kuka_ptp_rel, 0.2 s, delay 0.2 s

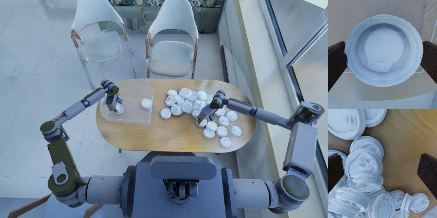R joints -18 59 -93 -98 -77 25, 460 -208 123, -8 13 -99, -58 80 15, 84. L joints 19 53 -72 -78 74 58, 568 403 77, 0 1 -100, -100 7 0, 80. Camera -18 35 1268, 43 2 -90, 3 -100 -1

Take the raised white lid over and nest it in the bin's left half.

R: PTP_REL {A1 -0.20, A2 -0.03, A3 0.22, A4 -0.10, A5 0.29, A6 -0.45}
L: GRIP(39.2)
